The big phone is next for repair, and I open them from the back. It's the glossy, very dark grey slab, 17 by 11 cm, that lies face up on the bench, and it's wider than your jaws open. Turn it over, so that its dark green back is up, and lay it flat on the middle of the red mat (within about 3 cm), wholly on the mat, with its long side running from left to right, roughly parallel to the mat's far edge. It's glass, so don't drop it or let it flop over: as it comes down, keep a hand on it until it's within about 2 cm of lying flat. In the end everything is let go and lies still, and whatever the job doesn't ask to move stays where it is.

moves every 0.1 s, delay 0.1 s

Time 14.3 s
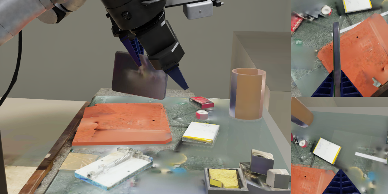C517 R520548416550578537516534407000e430514379 L498550481536586465441492420012e431511546

R502516522506496509500 L494500483508515493490e512493503
R501516522506497509500e516492501 L495501484509515492490e513493503
R500516522506497509500e516491500 L496500483508516491490
R500516520506496509500 L494500482507516492490
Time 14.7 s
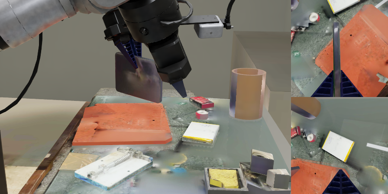C517 R520554426537580547515545412000e437511382 L496550475539586467424509435012e435509546

R499516522507496509500 L495501483507515491490
R498516523506497509500 L495501482507515491490
R497515522506497509500 L494502482506515491490
R496514523507497509500e517488505 L495502483505515490490
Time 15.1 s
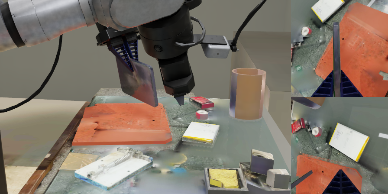C517 R520560434526580555514553416000e442508385 L495550469543584467416524452012e437509545

R494514522507497510500e517487505 L494503483505515490490
R493515519505496510500 L494503483504515489490
R491514521506497509500 L494503483503515489490
R490513520506497509500 L493505486503513491490
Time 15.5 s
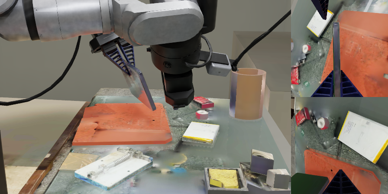C517 R517566443512576564510563423000e448504388 L493551462548579462413540472012e437509545

R493508512504498506500 L495504490502508494490
R495505509503499505500 L496503492501507495490
R493505509503499505500 L497503492501508494490
R492505509503499504500e507493501 L497504493502507495490
